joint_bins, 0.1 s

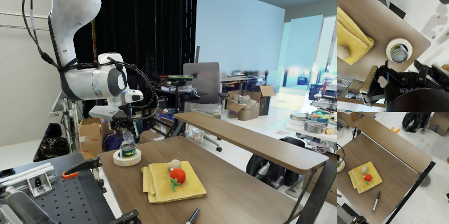R joints 20 36 6 -126 -29 173 24, 501 290 81, 17 9 -98, -49 87 -1, 88. Camera 255 -410 391, 52 82 -25, 85 -53 0

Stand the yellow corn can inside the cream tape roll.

123 121 135 127 133 122 123 255
